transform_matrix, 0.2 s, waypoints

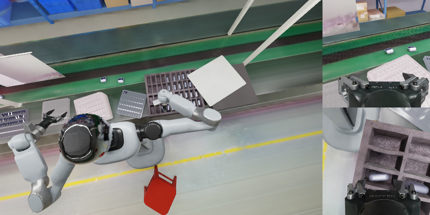R 220 -326 74, -3 3 -100, 99 17 -2, 67. L 301 468 279, 75 -29 -59, -37 -93 -1, 102. Camera -56 -256 1221, 24 -5 -97, -19 -98 0
right matrix: -0.167 0.986 -0.027 0.220 0.985 0.168 0.031 -0.326 0.035 -0.021 -0.999 0.074; gripper: 0.067
left matrix: 0.547 -0.366 0.753 0.301 -0.221 -0.931 -0.292 0.468 0.807 -0.007 -0.590 0.279; gripper: 0.102

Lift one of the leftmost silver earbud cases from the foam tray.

right matrix: -0.167 0.986 -0.027 0.220 0.985 0.168 0.029 -0.326 0.033 -0.022 -0.999 0.064; gripper: 0.066
